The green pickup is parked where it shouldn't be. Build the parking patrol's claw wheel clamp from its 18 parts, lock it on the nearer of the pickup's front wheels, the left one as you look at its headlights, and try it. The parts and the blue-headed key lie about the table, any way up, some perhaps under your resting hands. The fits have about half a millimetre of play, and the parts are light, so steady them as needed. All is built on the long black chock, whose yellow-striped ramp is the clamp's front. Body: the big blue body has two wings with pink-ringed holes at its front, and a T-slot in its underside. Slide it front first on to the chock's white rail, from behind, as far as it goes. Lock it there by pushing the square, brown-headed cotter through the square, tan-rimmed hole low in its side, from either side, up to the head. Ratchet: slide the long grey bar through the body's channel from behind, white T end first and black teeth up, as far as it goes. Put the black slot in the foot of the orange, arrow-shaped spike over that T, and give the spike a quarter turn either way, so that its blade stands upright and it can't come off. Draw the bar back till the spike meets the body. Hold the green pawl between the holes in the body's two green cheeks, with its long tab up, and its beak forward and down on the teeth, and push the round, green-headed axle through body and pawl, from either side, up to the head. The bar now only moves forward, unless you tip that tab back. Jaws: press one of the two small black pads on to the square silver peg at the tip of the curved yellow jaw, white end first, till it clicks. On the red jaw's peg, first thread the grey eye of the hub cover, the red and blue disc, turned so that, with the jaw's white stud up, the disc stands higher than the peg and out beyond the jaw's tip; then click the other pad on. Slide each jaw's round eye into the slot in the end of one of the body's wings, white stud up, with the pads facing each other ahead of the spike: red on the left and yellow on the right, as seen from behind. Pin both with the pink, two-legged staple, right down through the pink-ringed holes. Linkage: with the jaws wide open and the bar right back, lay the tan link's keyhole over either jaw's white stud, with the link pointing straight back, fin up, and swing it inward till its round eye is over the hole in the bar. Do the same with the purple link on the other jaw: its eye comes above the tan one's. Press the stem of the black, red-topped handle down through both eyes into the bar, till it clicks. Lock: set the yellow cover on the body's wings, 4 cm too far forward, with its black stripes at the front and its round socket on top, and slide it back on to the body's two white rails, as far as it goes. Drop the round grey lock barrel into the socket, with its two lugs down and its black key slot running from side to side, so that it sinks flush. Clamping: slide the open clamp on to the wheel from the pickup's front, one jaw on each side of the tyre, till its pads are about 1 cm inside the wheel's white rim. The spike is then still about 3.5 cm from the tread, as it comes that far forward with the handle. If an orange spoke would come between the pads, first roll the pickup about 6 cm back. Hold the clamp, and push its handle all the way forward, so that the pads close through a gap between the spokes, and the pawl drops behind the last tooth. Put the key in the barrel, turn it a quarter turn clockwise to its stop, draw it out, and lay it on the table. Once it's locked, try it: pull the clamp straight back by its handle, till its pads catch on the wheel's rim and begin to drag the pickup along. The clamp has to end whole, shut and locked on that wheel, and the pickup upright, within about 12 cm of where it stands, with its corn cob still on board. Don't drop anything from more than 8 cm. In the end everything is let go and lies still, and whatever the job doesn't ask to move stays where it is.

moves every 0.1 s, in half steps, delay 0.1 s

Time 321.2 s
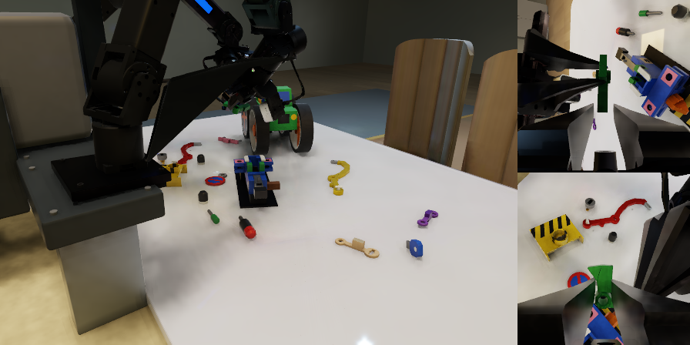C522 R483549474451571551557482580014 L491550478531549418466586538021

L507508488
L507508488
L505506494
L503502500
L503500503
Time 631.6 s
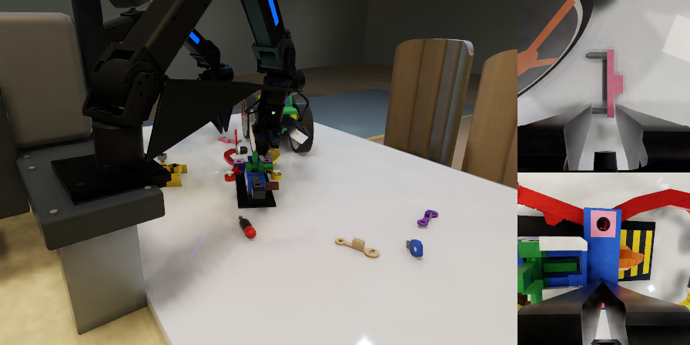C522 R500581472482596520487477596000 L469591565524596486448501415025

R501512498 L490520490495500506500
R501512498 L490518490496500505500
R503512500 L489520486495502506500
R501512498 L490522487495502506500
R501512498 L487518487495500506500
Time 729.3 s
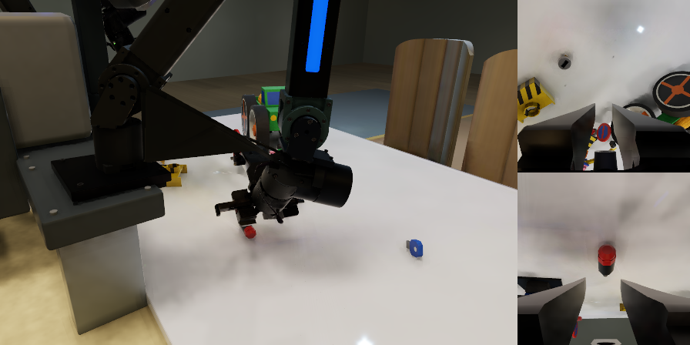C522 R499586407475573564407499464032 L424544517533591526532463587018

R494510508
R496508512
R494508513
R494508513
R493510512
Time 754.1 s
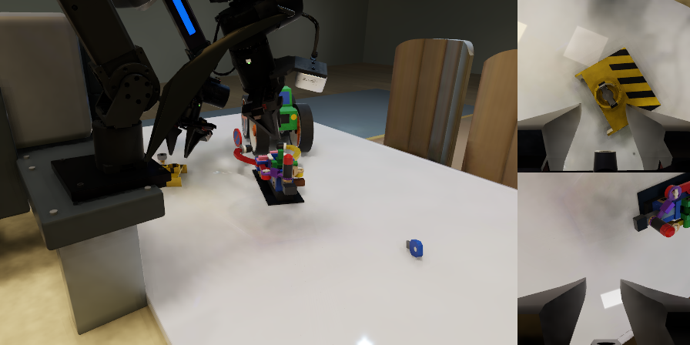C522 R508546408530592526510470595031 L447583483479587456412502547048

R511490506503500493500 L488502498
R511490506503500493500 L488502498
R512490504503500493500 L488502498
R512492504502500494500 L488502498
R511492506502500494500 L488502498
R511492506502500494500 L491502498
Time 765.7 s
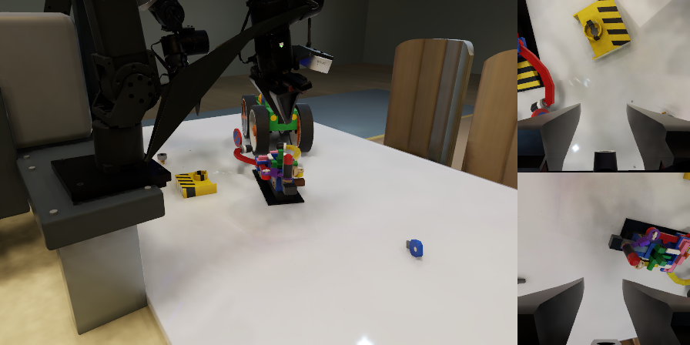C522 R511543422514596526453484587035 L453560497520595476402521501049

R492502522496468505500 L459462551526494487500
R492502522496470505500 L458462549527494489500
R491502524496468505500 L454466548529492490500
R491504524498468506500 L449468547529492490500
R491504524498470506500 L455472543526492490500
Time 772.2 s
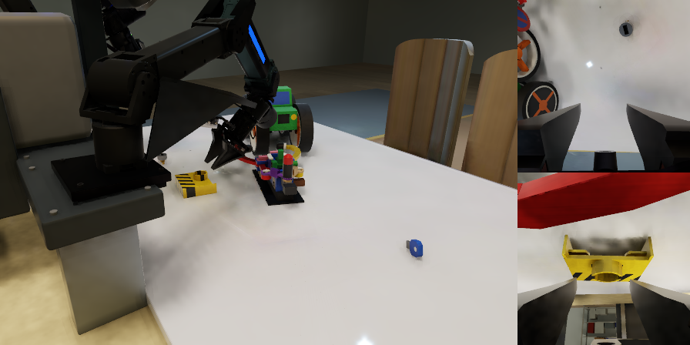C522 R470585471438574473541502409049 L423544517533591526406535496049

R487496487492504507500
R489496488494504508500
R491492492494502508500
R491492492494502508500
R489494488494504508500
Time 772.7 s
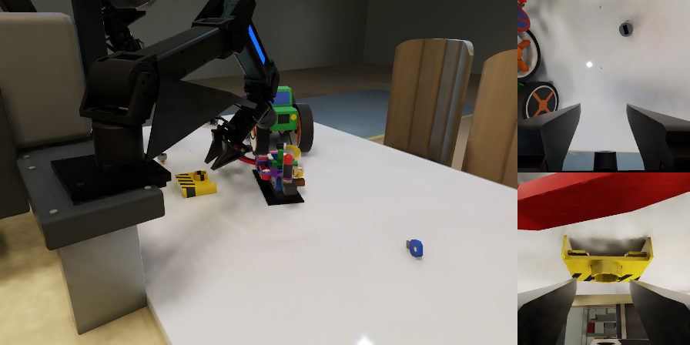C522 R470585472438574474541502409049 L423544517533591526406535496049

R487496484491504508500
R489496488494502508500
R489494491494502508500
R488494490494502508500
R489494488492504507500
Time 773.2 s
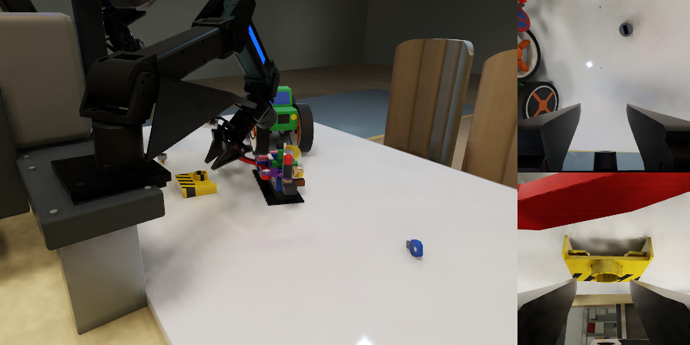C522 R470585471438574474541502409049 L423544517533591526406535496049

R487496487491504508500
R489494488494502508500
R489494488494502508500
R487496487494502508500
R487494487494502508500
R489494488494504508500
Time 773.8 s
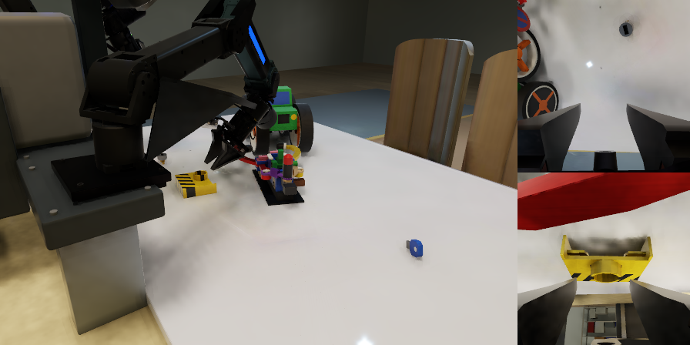C522 R469585471438574473541501409049 L423544517533591526406535496049

R489492491494504508500
R491492492494502508500
R491492492494502508500
R487494487494502508500
R487498484491502508500
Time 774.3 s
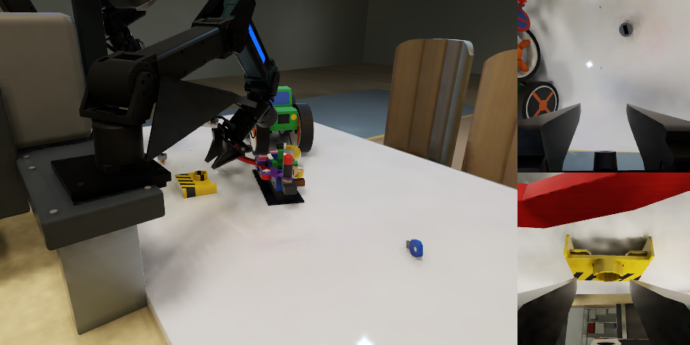C522 R470585472438574473541502409049 L423544517533591526406535496049

R483506486494504508500
R479514485495504506500
R476516486496502505500
R478508492496502505500
R481506492496504505500
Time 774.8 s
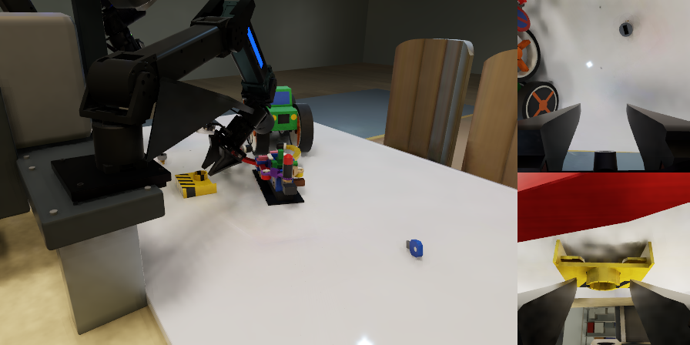C522 R468588470438574473541502409049 L423544517533591526406535496049

R482506488495504506500
R480506489495504506500
R479504491495504506500
R480500489494502508500
R485498490495502506500
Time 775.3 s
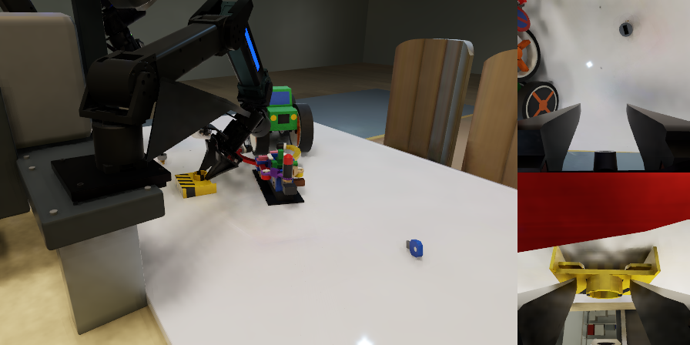C522 R466591469439574474541502409049 L423544517533591526406535496049

R486498491495502506500
R486498491495502506472
R488498490495502506472
R488498490494502508484
R489498491495502506489
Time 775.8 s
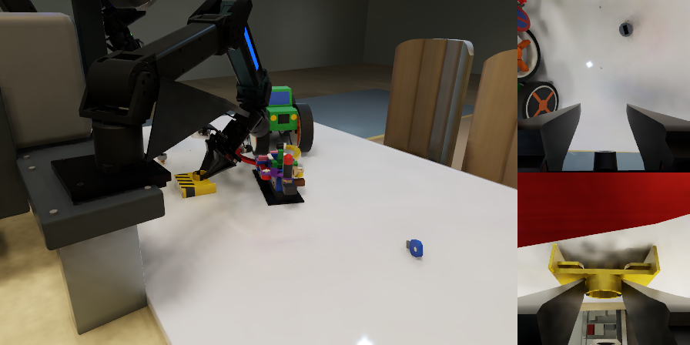C522 R465591469439574474541502409033 L423544517533591526406535496049

R489498491495502506489
R489498488494502508489
R488498490494502508490
R488498490494502508490
R489498488492504507490
R489498488492504507490
R489498488494502508490
R489498488494502508490
R489498488494502508490
R489498488494502508490
R489498488494502508490
R489498488494502508490
R489498488494502508490
R489498488492502507490
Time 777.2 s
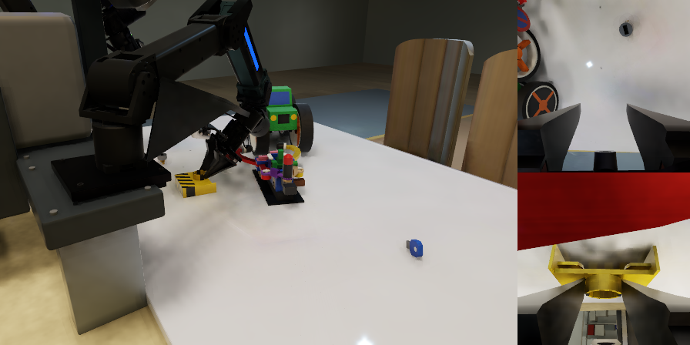C522 R465591469439574474541502409033 L423544517533591526406535496049

R489498488493502505490
R492498491
R493498492
R497498495
R497498495
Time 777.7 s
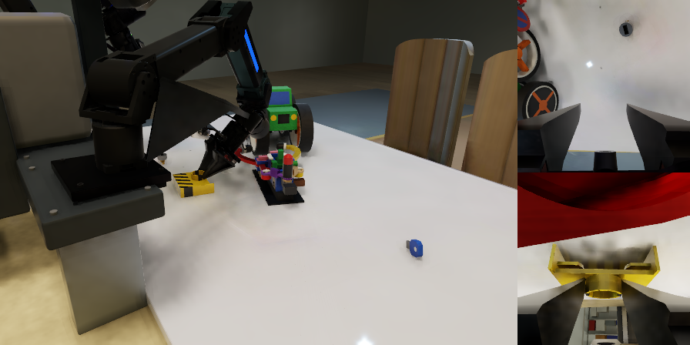C522 R464591469437573473541502409033 L423544517533591526406535496049

R495498493
R495498493
R497498495
R497498495
R497498495
R497498495
R497498495
R497498495
R498470496
R500440500500500500490
R504402501500504500490
R506380502502508501490
R516404500499522502490
R524434502497536503490
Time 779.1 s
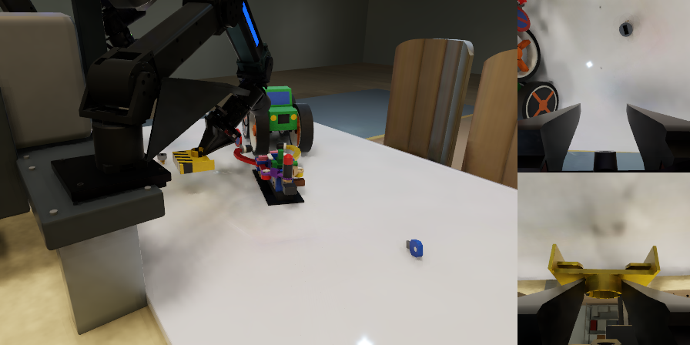C522 R466574469437574476538502408033 L423544517533591526406535496049

R532464505499544504490
R535474510502546504490
R534480515503546503490
R532480518503546503490
R533484519503546503490
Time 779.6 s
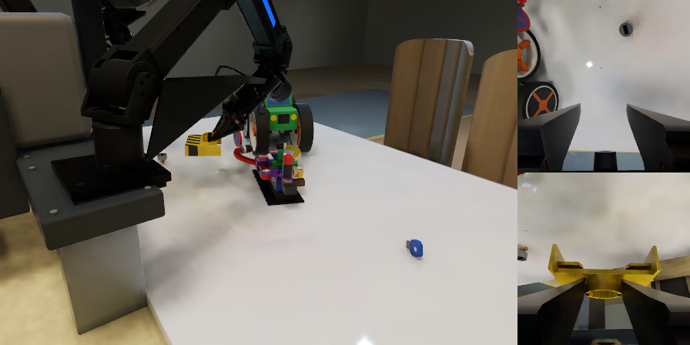C522 R473566469432573496506501400033 L423544517533591526406535496049

R536484519503546503490
R536486519505546504490
R538486520505546504490
R538486520505546504490
R538484520506546502490
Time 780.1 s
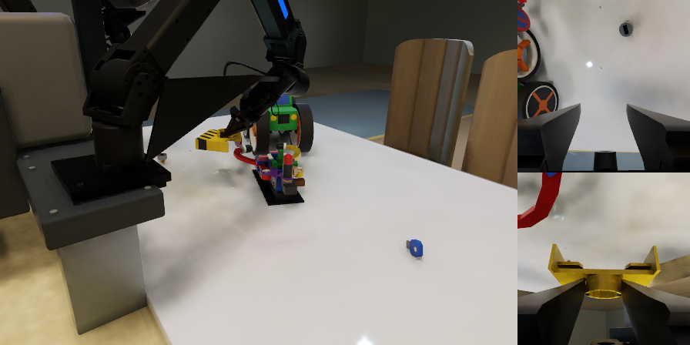C522 R482565471434573519472500404033 L423544517533591526406535496049

R538482520506546502490
R541482523506546502490
R541484523507546503490
R541484523507546503490
R542480521509546502490
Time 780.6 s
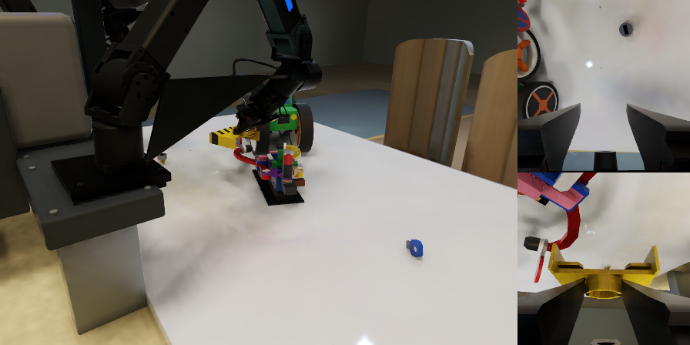C522 R490564472445573541440499420033 L423544517533591526406535496049

R544480522509546502490
R545480524507546501490
R546482522507546501490
R549484519507546498490
R550486520507546498490
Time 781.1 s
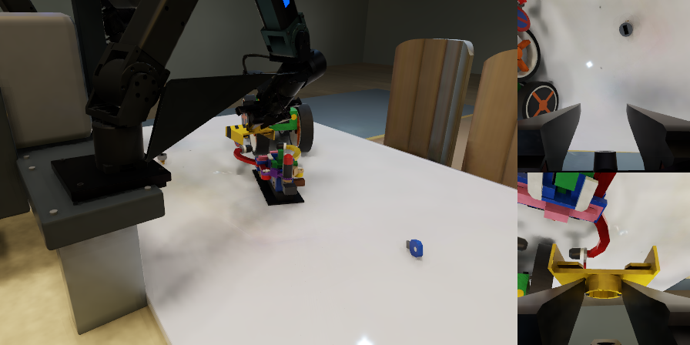C522 R498562474461572557416498446033 L423544517533591526406535496049

R550488520507544498490
R552488519507544498490
R542506518508534496490
R532520518508522496490
R521526515507514495490
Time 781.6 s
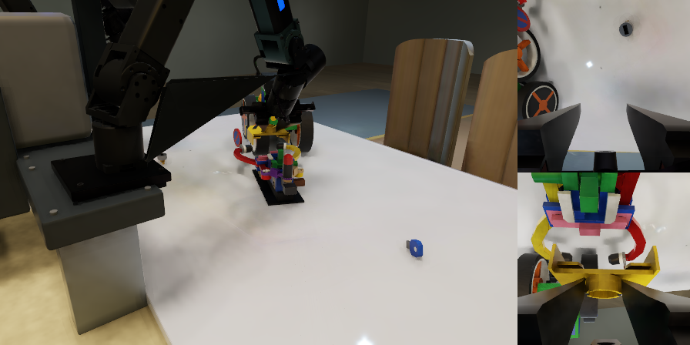C522 R507565476480573566403497474033 L423544517533591526406535496049

R517520511505510497490
R514512514507506495490
R511510514507502495490
R510508513507500495490
R509504515507500495490
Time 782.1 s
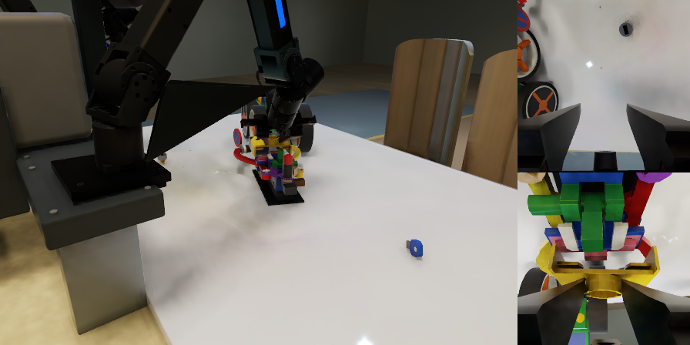C522 R508571476483573566402497479033 L423544517533591526406535496049

R509504515508500493490
R507508511507500495490
R505510507
R502508504
R502496507
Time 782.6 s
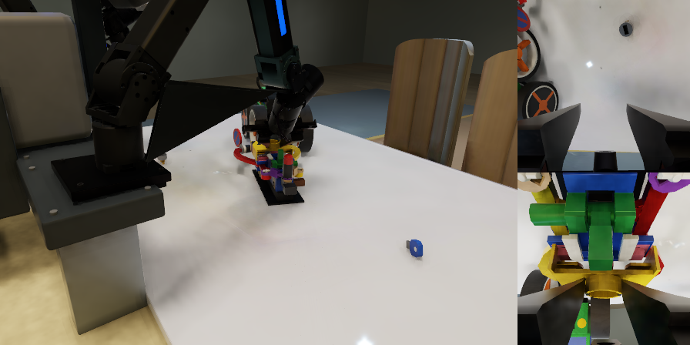C522 R509574477485572567402499479033 L423544517533591526406535496049

R502494507
R502494507
R502494507
R502494507
R502494507
R502494507
R501496506
R502496504
hold
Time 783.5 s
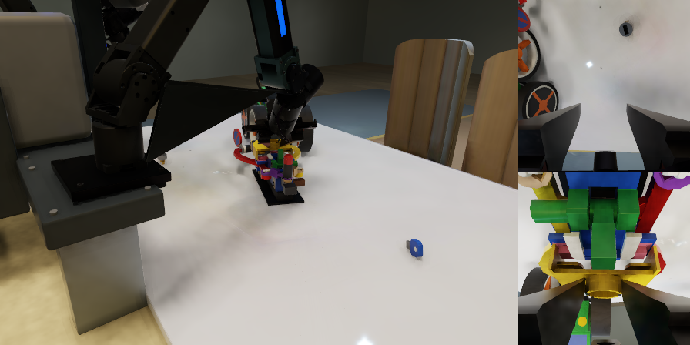C522 R509574477485572568402500479033 L423544517533591526406535496049

hold
R503498497498500499490
R505498491498500496490
R504498488
R508496491
R505496497
R506496499
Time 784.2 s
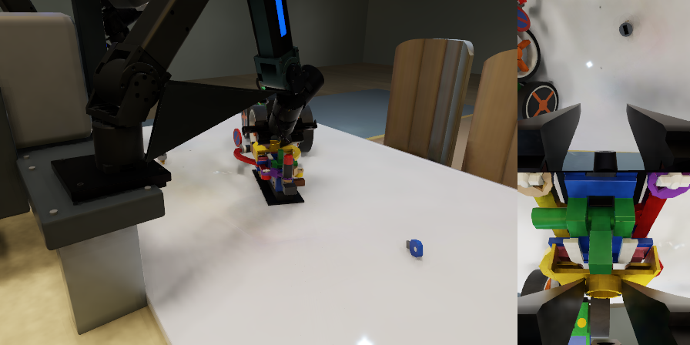C522 R509574476485572568402500479033 L423544517533591526406535496049

R506496499
R506496499
R504496498
R506496499
R506496499
R504498498
R504498498
R504496501
R504496501
R504496501
R504496501
R504496501
R504496501
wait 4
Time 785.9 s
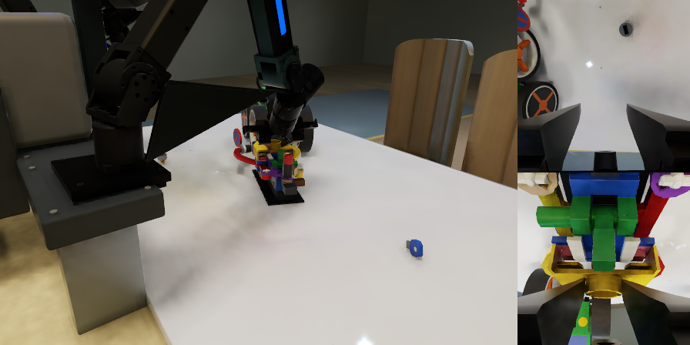C522 R509574476486572568402501479033 L423544517533591526406535496049

hold
hold
R500504500
R501508498503500500490
R501506498
R500506500
R498504499
R497504500
R497504500
R498504499
R498504499
R498504499
R497504500
R497504500
R497504500
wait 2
R499502494
R499502489
R500502484
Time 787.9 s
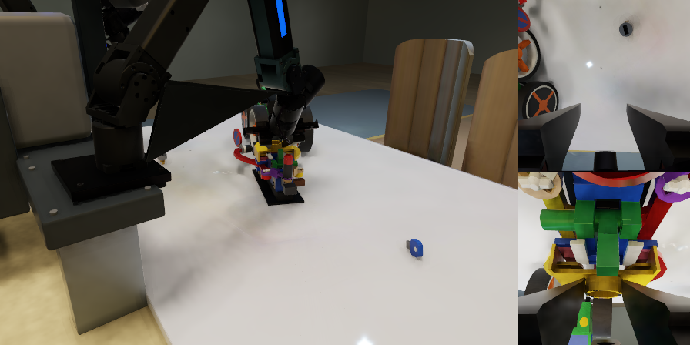C522 R510574476487572569402502479033 L423544517533591526406535496049

R501502483
R502502488
R502502494
hold
hold
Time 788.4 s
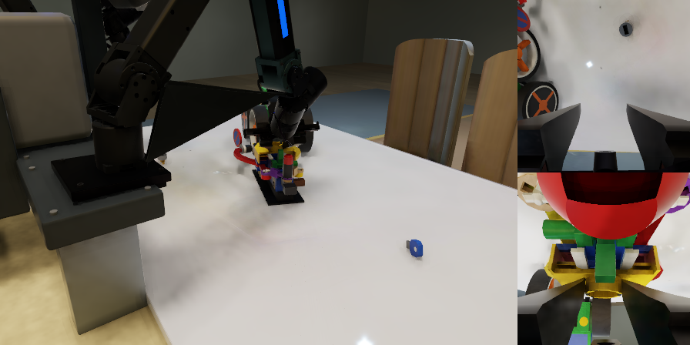C522 R510574474486571569402501479033 L423544517533591526406535496049

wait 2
R502502491
R503502484
R502502481
R502502481
R502502481
R502502481
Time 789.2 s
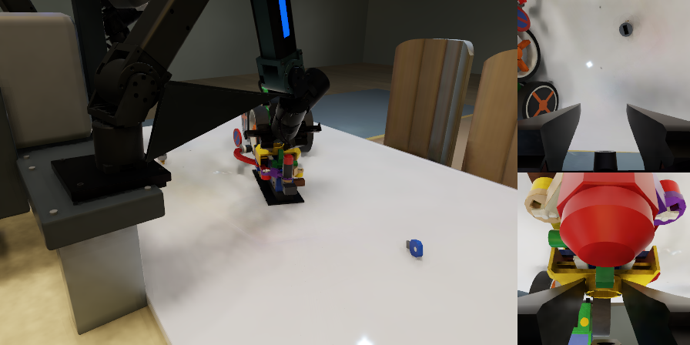C522 R511574470486571569402501479033 L423544517533591526406535496049

R502502488
R502500488
R501502486
R500502487
R500500487
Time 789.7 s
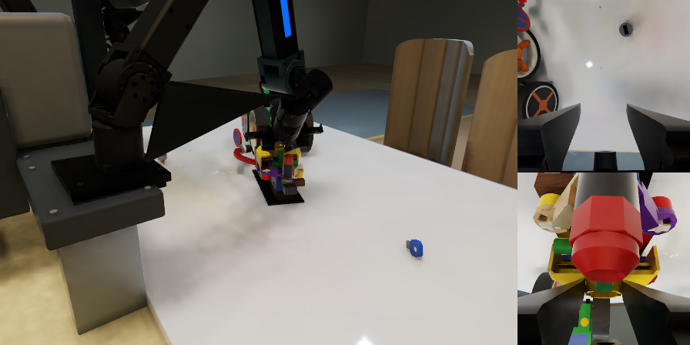C522 R511574467487571569402502479033 L423544517533591526406535496049

R503502484
R501502486
R500502490
R499502494
R499502494
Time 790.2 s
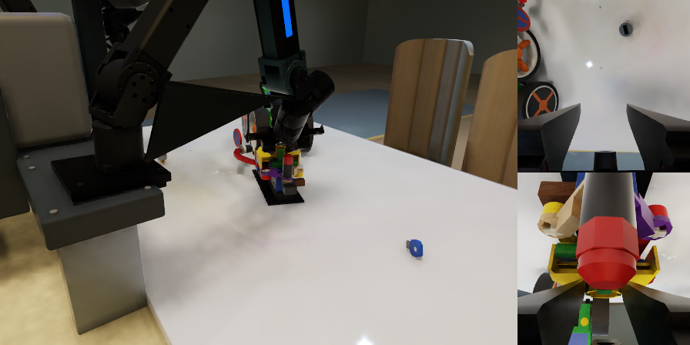C522 R511574466486571569402502479033 L423544517533591526406535496049

R499502494
R499502494
R500502497
R500502497
hold
hold
hold
hold
hold
R501500493
R503500490497500500490
R503500490
R502500494
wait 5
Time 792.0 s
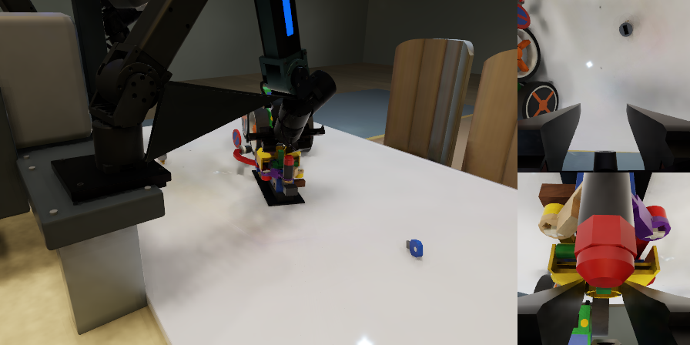C522 R512574464486572568402501479033 L423544517533591526406535496049

R500502500499498502490
hold
hold
hold
hold
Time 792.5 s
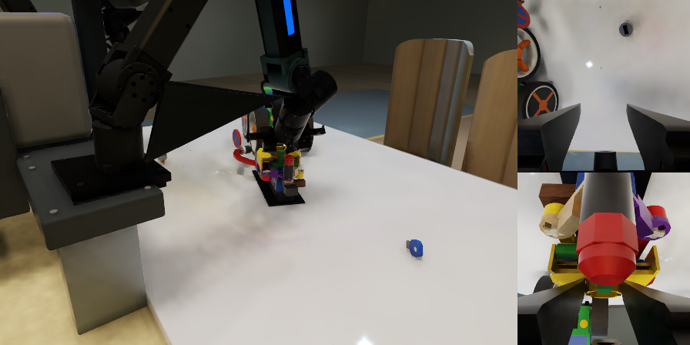C522 R512574464485572568402501478033 L423544517533591526406535496049

R500502500500500500514
R500502500500500500513
R500500503500500500508
R496500505
R495500506
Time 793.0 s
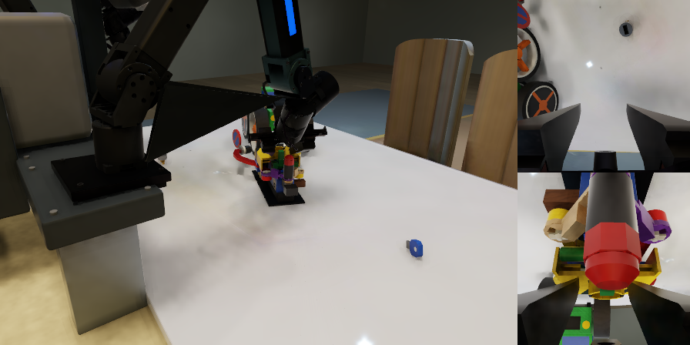C522 R513575463486572568402500479044 L423544517533591526406535496049

R495500506
R495500506
R495500506
R495500506
R495500506
R499500504
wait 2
R501486493
R501472486
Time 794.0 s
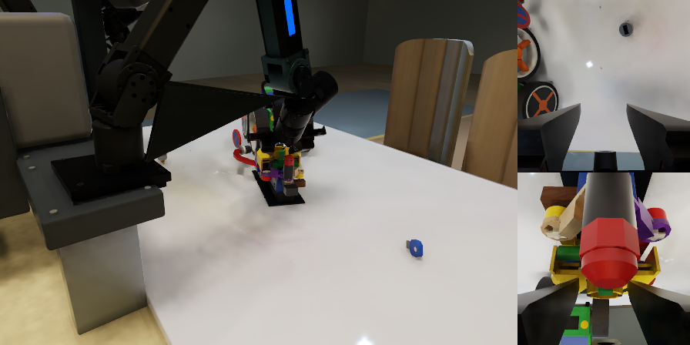C522 R512575464485572567402500478044 L423544517533591526406535496049

R502462481
R502462481
R499476489
R495488496
R494494501
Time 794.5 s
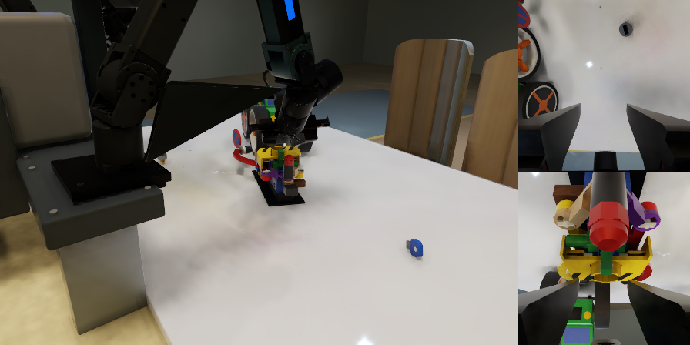C522 R513569460486573567402501479044 L423544517533591526406535496049

R496494502
R496492502
R496492502
R497492503
R497492503
R497492503
R497492503
R497492503
R497492503
R499494502
hold
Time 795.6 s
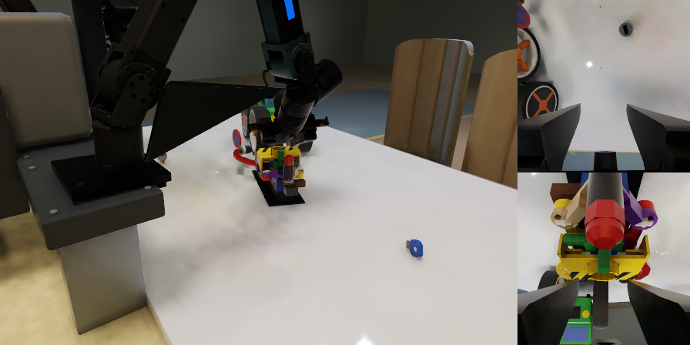C522 R512568460485572567402501478044 L423544517533591526406535496049

hold
hold
R507482482494506498500 L503514503492488494500
R512466463490514497500 L509528505486474489500
R517458447485522493500 L512532504483468486500
R515462437479526494500 L512526507483468486500
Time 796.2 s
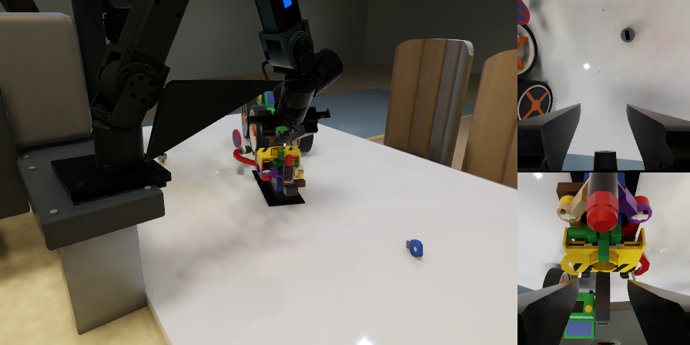C522 R513563456490574566402502482044 L424548517534591524408538485049

R512472448483524496500 L511520506487476487500
R507474444483524496500 L507520503488476490500
R504472434481526495500 L507524503486474489500
R505474443484524495500 L506522502488476490500
R502478440484524495500 L506520502488474490500
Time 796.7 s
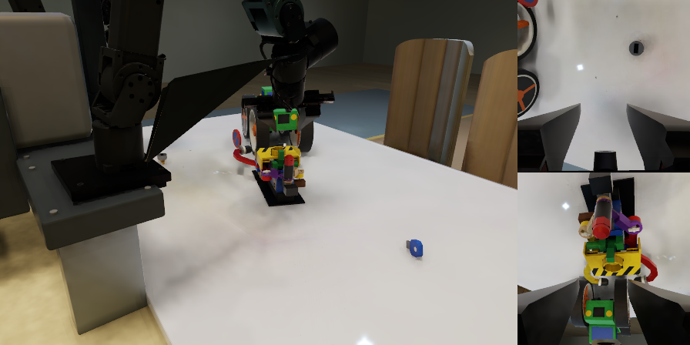C522 R515554443504582557400506500044 L426554518536591520417541463049

R498476432483526496500 L506522502486472489500
R498478439485524496500 L504520501486476491500
R496482435484526495500 L504522498485476490500
R491484428484528495500 L504522498485474490500
R495484437487524494500 L501520498486476491500
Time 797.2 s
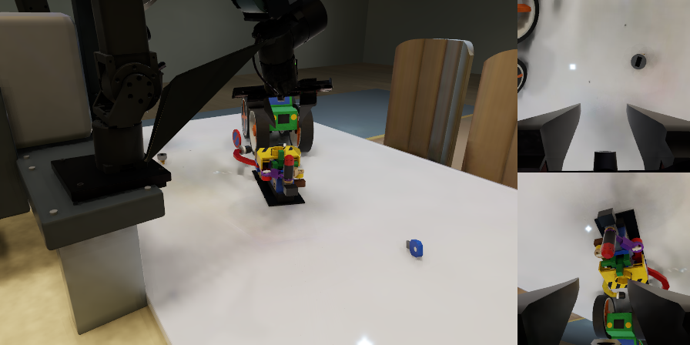C522 R513548429517587546402511516044 L427559517538591517429541443049

R493488435485524493500 L501520498486474491496
R488486429483526492500 L503524497483472489500
R489490437487524494500 L503520497485476490500
R491494444488522496500 L501522496483474492500
R490494446488522496500 L499526494480468489500
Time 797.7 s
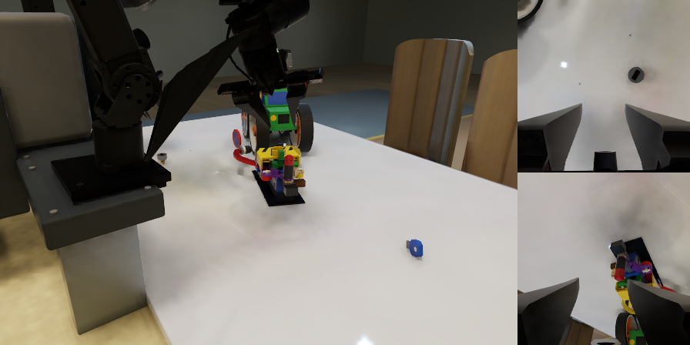C522 R510545414528590533407518531044 L427565517541590514444537426046

R496494463491516495500 L498530490478464490500
R501498483494508498500 L499528492478464490500
R504500495 L499526489476464488500
R505498497 L497526487475464490500
R505498497 L496526486475464490500
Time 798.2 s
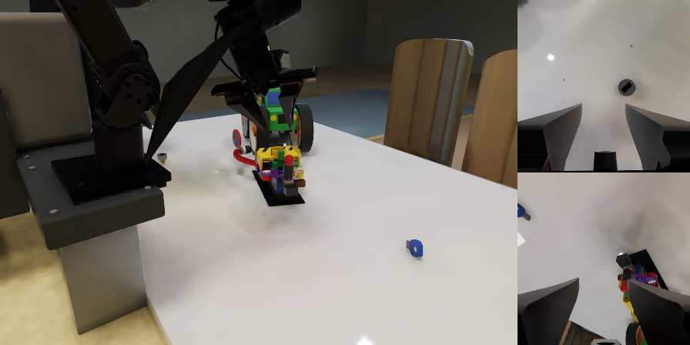C522 R509545409531591527409520537044 L427571515545589510469526409046

R505498497 L496524486475462490500
R505498497 L495522483475462490500
R505498497 L495522483475464490500
R505498497 L498528483475466493500
R505498497 L500532484478470492500
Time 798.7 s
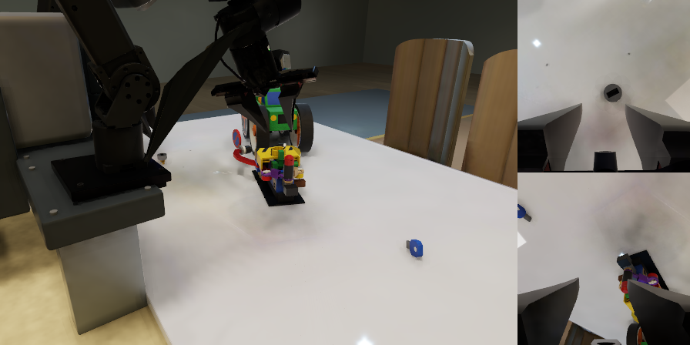C522 R509545409532591527409521537044 L426577512548587507497509400046

R504498498 L503526487484478495500
L506520492490488497500
L507518495494494498500
L504518495
L504516495
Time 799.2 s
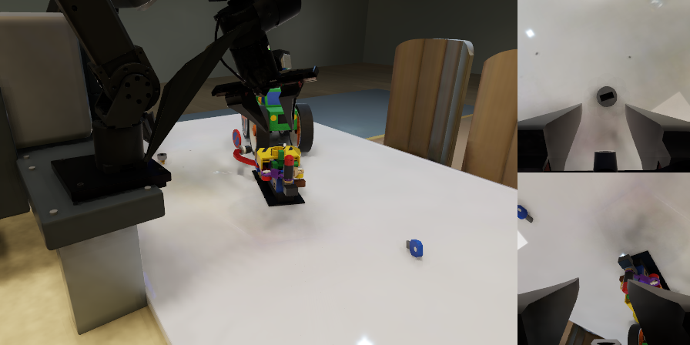C522 R509545409532591526410521537044 L427583511550586505509501400046

L504514495
L502516494
L501514493
L498508493
L496504492
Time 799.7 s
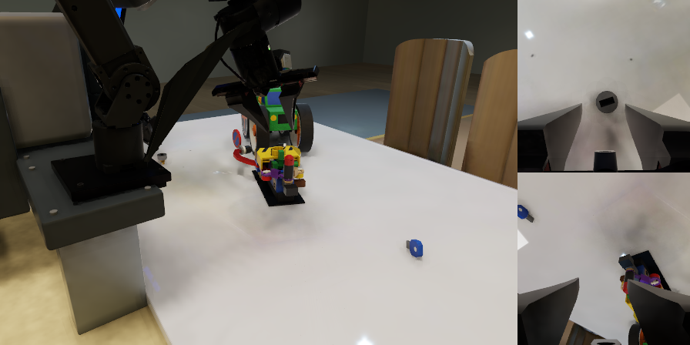C522 R509545409532591526410521537044 L429586511551586505509501400046

L493504492
L493504492
L493504492
L492504491
L492504491
L492504491
L493504492
L493504492
L495504493
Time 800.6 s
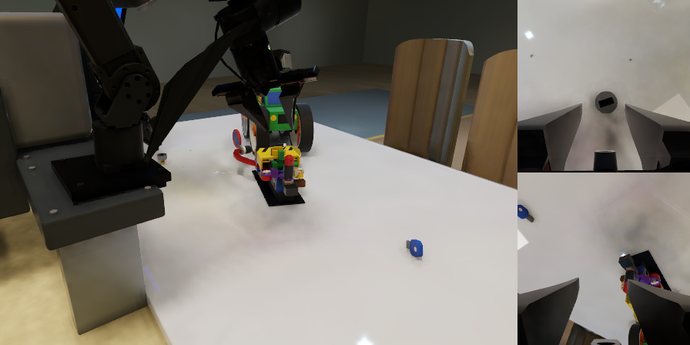C522 R509545409532591526410521537044 L429586511551586505509500400046

L495504493
L497502495
L495502496
L495502496
L495502496
L495502493
L495502493
L497502495
L497502495
L497502495
L497502495
L499514494
L502524494
L503524497
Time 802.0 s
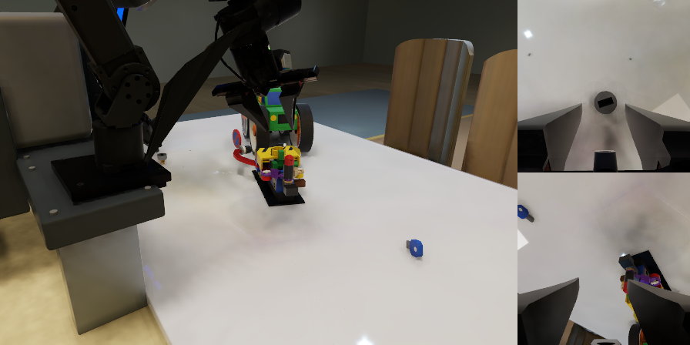C522 R509545409532591526410521537044 L429588510551586504509500400046

L503518500
L501516498
L503516497
L504516495
L504514495
